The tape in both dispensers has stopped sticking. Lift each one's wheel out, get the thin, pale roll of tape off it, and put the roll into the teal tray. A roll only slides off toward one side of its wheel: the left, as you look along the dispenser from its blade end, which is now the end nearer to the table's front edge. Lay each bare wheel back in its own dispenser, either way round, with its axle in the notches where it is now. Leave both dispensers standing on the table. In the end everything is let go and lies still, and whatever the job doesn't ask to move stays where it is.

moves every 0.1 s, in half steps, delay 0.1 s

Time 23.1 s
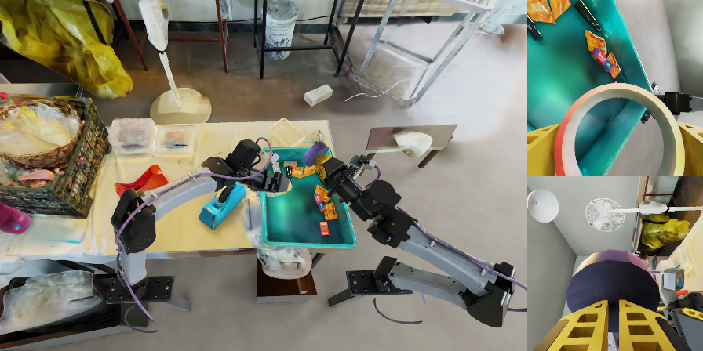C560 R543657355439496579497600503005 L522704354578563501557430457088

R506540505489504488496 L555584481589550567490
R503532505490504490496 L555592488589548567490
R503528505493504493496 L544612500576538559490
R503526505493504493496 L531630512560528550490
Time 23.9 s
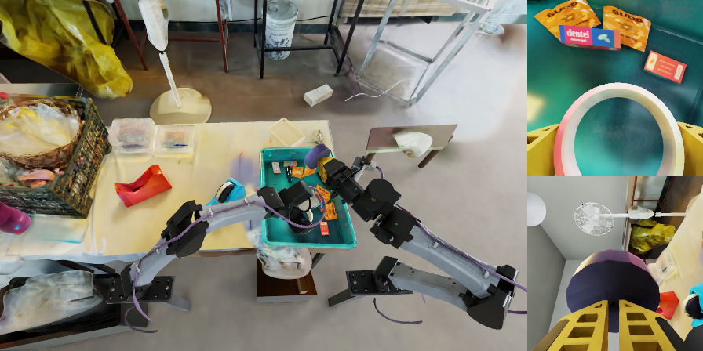C560 R544661356441504581503600498005 L541736345549585518543494410088

R501504502 L503546532511496502490
L497534527507496503490
L492524523506496505490
L491522521506494505490
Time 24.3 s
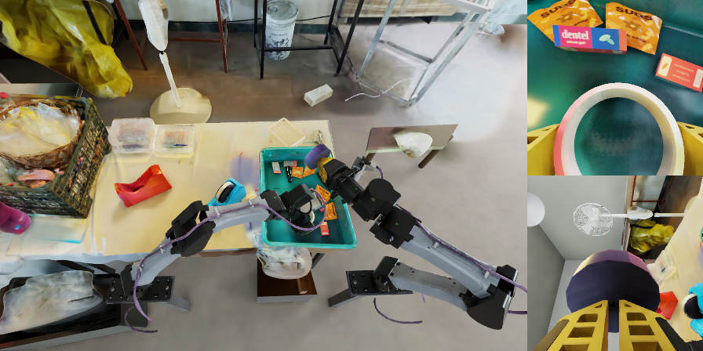C560 R545661356441504581504600497005 L544740347551584521542497409088

L488524521505494507490
L488524521505494507490
L487522516502496506490
L489516513
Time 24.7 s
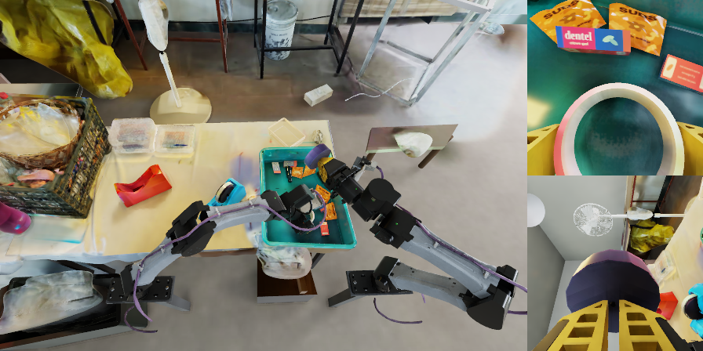C560 R545661356441504581504600497005 L543742348549584522543499410088

L491506511
L493504507
L496504501
L498504497
